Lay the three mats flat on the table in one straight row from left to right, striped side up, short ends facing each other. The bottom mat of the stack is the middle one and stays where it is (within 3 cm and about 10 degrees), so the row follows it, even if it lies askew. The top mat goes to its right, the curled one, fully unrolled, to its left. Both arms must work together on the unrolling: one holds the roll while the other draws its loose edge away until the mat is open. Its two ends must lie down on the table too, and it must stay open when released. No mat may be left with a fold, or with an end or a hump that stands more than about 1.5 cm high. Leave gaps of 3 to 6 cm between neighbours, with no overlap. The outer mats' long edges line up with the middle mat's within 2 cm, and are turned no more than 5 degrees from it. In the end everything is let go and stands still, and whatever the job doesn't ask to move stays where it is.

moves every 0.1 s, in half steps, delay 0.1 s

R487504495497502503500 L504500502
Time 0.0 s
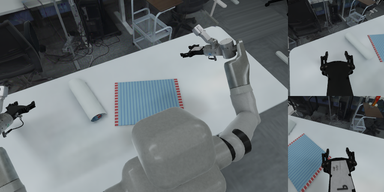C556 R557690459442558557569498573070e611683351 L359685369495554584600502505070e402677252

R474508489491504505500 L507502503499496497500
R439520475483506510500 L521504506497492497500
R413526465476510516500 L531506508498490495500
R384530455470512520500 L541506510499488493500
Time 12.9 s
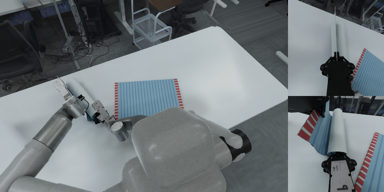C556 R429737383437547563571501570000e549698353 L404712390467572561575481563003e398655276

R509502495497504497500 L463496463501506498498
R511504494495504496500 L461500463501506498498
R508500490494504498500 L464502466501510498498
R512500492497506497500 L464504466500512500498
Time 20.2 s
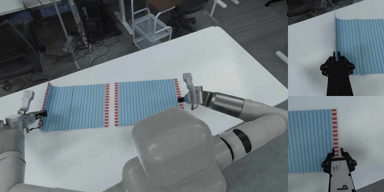C556 R554733402495588548600501509026e629667339 L357729382495573568600500508011e397657272

R500532496 L478500500499500502517
R499524497e497494507 L478506500498500504513
R498516499e499488508 L477516497498500504518
R504508502 L477522497500500506512
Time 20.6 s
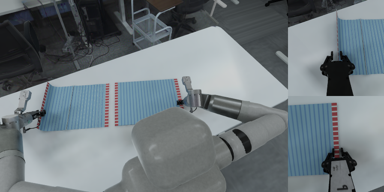C556 R553738402495588547600501509026e628668339 L353729382494573568600501509030e397657274

R501504503500500500490 L478530495498500506512
R502504501500502500490 L483534495498500506507
R502504501501502498477 L489530495
R500506500500500500482 L493528495498500504500
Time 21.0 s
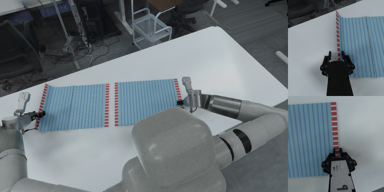C556 R554739402495588547600501508013e628668340 L349733382491573568599505509044e398659276

R498504499500500500492e500490504 L493520497498500506500
R502502501500500500492 L493516497498500506500
R502500501500500500492 L486512497498502506500
L479510494
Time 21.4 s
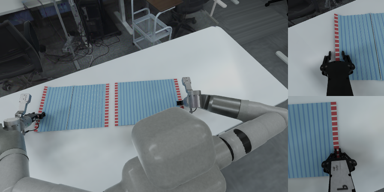C556 R553740402495588547600501508008e628667340 L347736382488573568599508509045e399660278

R506494500 L474506494
R508486501 L472506495
R522484505 L476498497
R533484505 L480492496
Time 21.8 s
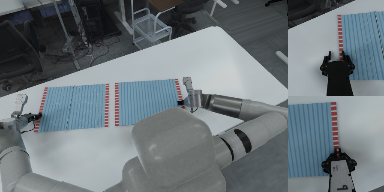C556 R555739402495588547600501508008e629664340 L342736381488573567599509508045e400660281

R541490506 L488468497
R541494506 L496446500
R526496504 L497460501
R512498503 L499486502
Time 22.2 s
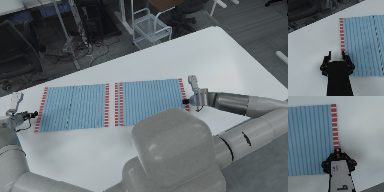C556 R561737402495588547600501508008e632654339 L340729381488573567599509509045e399658281

L503504499
L503504499
hold
hold
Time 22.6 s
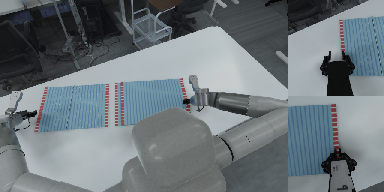C556 R562737402495588547600501508008e632653338 L340729381488573567599509508045e399657281

hold
hold
hold
R521500502501500498492 L499490493
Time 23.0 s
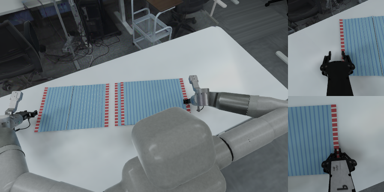C556 R562737403495588547600501508008e633651338 L340729381488573567599509508045e399657280

R542500504500498496492 L498478488
R575502507499500493492 L492460482
R596504509499502491492 L494450478
R611504508501502487492 L493444475
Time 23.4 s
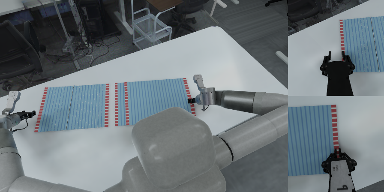C556 R571737404496588547600500509008e633641337 L340724378488574567599509508045e397655276

R609504508500500489492 L495444476
R609502508500502489492 L495444476
R608502509500502489492 L495444476
R607502509500502489492 L493448480
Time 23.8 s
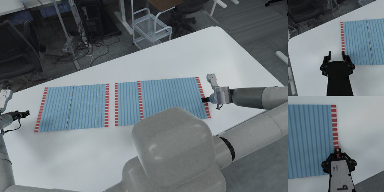C556 R592737406501588548599494509008e631624334 L338714373488574567599509508045e395650269

R608502509500502489492 L494454483
R607502509499502491492 L496468488
R607502509499502491492e503492482 L499480493
R607502509502502490492e508500481 L501490498
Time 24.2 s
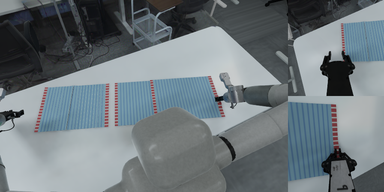C556 R612737408506588548599488509008e629618332 L337706369488573567599509508045e395647265

R601502511501502492492 L500496500
R602502509501502492492
R604500510501502492492
R605502506499502491492
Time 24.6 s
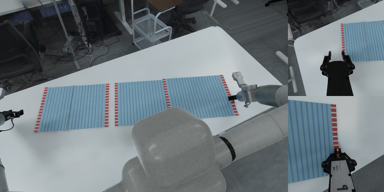C556 R632738410511587549598483509008e630618330 L337705369488573567599509508045e395647264

R605502508499500491492e508516497
R597504507499500491492e512522496
R588504508500502494492
R568502508
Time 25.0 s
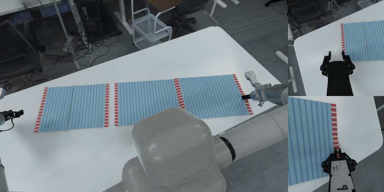C556 R652738412515586549597477509008e631620330 L337705369488573567599509508045e395647264

R557502504500502496492
R538504502
R522504500
R509504499
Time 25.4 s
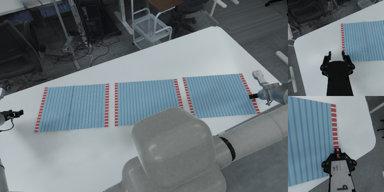C556 R662738413518585549597475508008e632622331 L337705369488573567599509508045e395647264

R505504498
R501504498
R501504498
R499504497
R499504497
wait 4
R500502500501500498516
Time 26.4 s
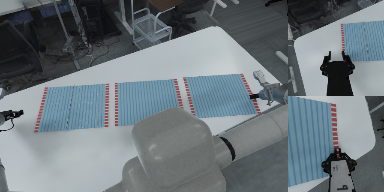C556 R663738413518585549597475508008e632623331 L337705369488573567599509508045e395647264

R500500500501500498516
R498500499500500500513
hold
hold
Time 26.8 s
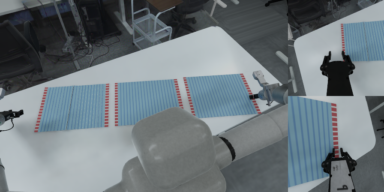C556 R663738413518585549596475508023e632623331 L337705369488573567599509508045e395647264

hold
hold
R502488501
R501480498
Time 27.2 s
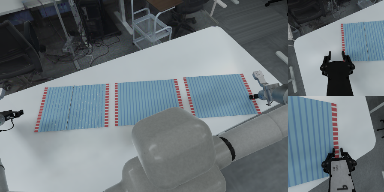C556 R663738413518585549596475508023e632622331 L337705369488573567599509508045e395647264

R499466497502500501506
R496460494500500500506
R496440488500500500507
R493424486
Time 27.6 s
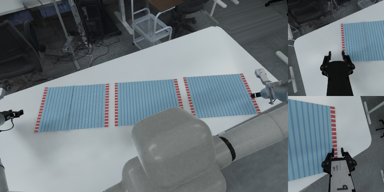C556 R662731411518585549596475508029e630617328 L337705369488573567599509508045e395647264

R497422486e491458453
R496432488e497470449
R493452495
R496468498
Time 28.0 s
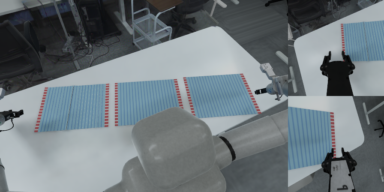C556 R661717408518586549596475508032e628609320 L337705369488573567599509508045e395647264

R496486498
R498492504
hold
hold
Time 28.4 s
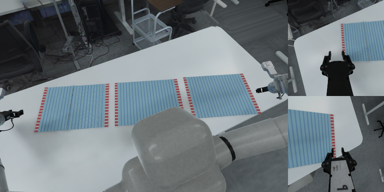C556 R661715408518585549597475508032e629609316 L337705369488573567599509508045e395647264

hold
hold
hold
hold
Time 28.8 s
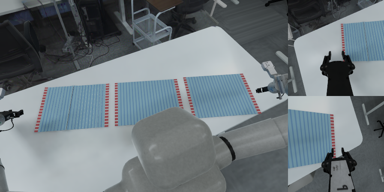C556 R661715408518585549596475508032e629609316 L337705369488573567599509508045e395647264

hold
hold
hold
hold
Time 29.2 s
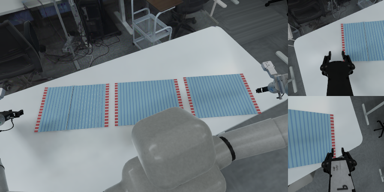C556 R661715408518585549596475508032e629609316 L337705369488573567599509508045e395647264

hold
hold
hold
hold
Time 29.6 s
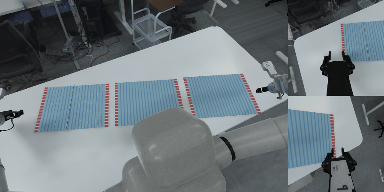C556 R661715408518585549596475508032e629609316 L337705369488573567599509508045e395647264

done
